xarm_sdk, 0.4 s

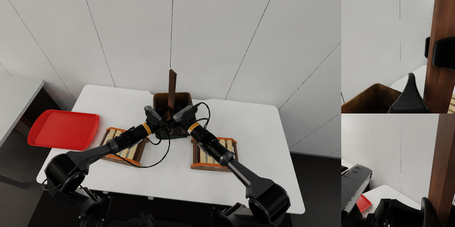R 359 -4 401, 72 69 -2, 69 -72 0, 10. L 361 -13 356, 69 -72 1, -72 -69 1, 55. Camera -87 -25 1022, 56 2 -83, 9 -100 3
right.set_servo_cartesian([359.2, -3.8, 400.9, 164.9, -88.9, 58.7])
right.set_gripper_position(85)
left.set_servo_cartesian([360.5, -12.8, 355.9, 44.3, -89.4, 89.4])
left.set_gripper_position(469)

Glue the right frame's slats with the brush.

right.set_servo_cartesian([359.2, -3.9, 400.5, 165.6, -88.9, 58.0])
right.set_gripper_position(0)
left.set_servo_cartesian([361.7, -13.3, 355.2, 99.1, -89.9, 34.7])
left.set_gripper_position(0)
